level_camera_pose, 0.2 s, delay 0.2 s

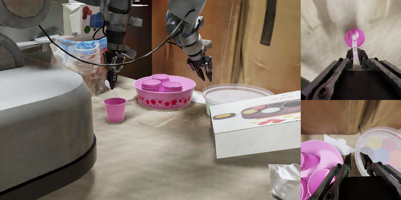R 218 337 1215, 41 82 41, 77 -7 -63, 29. L -135 323 1072, -12 99 -9, 59 0 -81, 14. Camera 451, 0 33 94, 100 0 0
R555584554541582541577493437029 L466581518488599491559500419014

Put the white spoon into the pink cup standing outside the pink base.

R555586554541582541577493437030 L467583518489599491559500419000
